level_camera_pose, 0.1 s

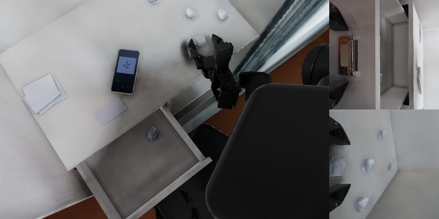R 136 742 427, -22 35 91, 97 0 23, 73. L 8 876 -108, -56 33 76, 80 0 59, 90. Camera 949, 0 97 23, 100 0 0
R534686357478535591597500523073 L502719223444533576580500559090

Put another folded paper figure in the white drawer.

R535688358480534592598500521074
